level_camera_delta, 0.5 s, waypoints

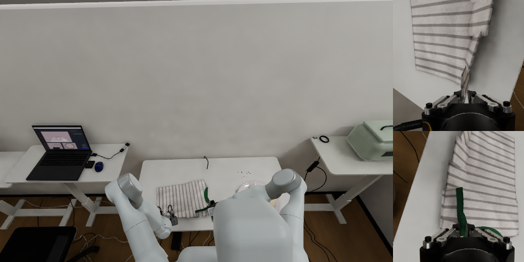R 49 1262 507, -33 88 35, -21 -43 88, 11. L -276 1276 467, -29 82 49, 18 55 -81, 12. Camera 1356, -1 72 70, 100 2 0

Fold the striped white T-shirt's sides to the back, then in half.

R494451540503502500489 L495489535468501501488
